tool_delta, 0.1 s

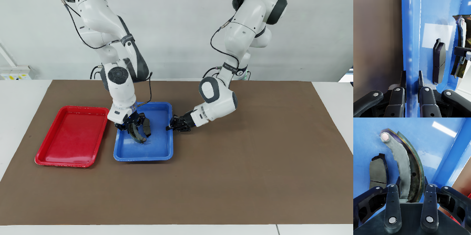R -190 805 520, -1 100 1, -93 0 -37, 39. L -16 821 537, -79 62 -2, -62 -79 -2, 15. Camera 861, 2 80 59, 100 -2 0

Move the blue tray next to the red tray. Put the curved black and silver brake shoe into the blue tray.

R508500514500501499461 L500500500500500500485
